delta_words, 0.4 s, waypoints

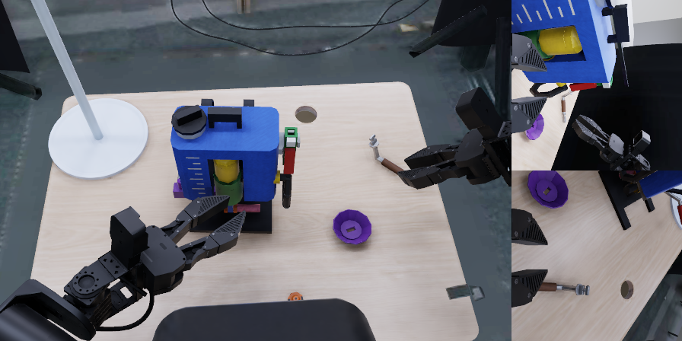R 291 817 519, -57 77 29, 52 6 85, 31. L -40 721 380, 70 26 67, 69 0 -72, 33. Camera 906, 0 84 54, 100 0 0

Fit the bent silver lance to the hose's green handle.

R right 55 down 13 away 9 tipnear 3 cw 8 tipright 10 open 1 L right 0 tipaway 0 open 1
